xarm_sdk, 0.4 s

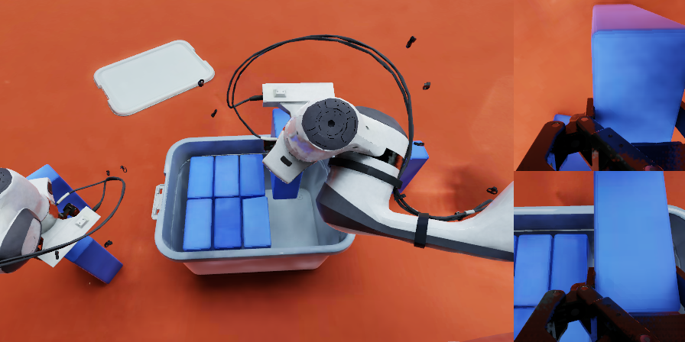R 526 -82 407, 56 4 -83, 8 -100 0, 71. L 358 503 207, 8 16 -98, -89 45 0, 71. Camera 66 -9 980, 56 1 -83, 2 -100 0
right.set_servo_cartesian([526.4, -82.3, 407.1, -179.8, -34.1, 4.2])
right.set_gripper_position(687)
left.set_servo_cartesian([358.1, 502.8, 206.5, 180.0, 10.1, -117.0])
left.set_gripper_position(688)

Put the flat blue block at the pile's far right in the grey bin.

right.set_servo_cartesian([527.4, -78.7, 303.8, -178.0, -34.2, 3.0])
right.set_gripper_position(299)
left.set_servo_cartesian([357.0, 501.4, 230.4, 179.9, 10.1, -117.1])
left.set_gripper_position(295)
